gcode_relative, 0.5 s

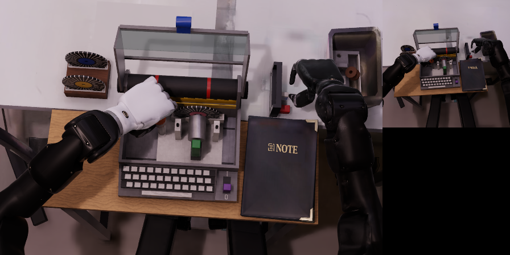R 596 -248 66, -1 53 -85, 99 -8 -6, 23, tips -28 92 160, -33 138 175, -34 100 113, -51 109 108, -69 116 101. L 519 33 111, 1 -1 -100, 62 -79 1, 25, tips -11 109 152, -9 163 147, 8 124 97, 22 122 94, 44 125 93. Camera 157 -28 1267, 28 -1 -96, -2 -100 0

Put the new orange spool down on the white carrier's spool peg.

T1 G91 G1 X0.0 Y0.0 Z0.0 A0.0 B0.0 C0.0 S21.4
T2 G91 G1 X1.4 Y0.8 Z-8.3 A0.0 B0.0 C0.0 S8.8
